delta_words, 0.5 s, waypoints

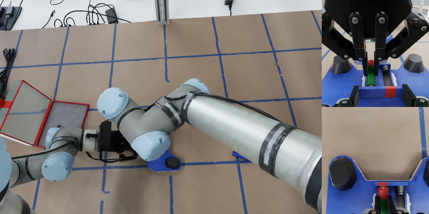R -51 760 230, 30 95 1, 4 0 -100, 13. L -95 773 215, 95 31 3, 4 0 -100, 62. Camera 823, -5 91 42, 100 6 0

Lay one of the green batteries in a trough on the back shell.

R down 4 tipleft 11 close 13 L right 0 tipaway 0 close 40
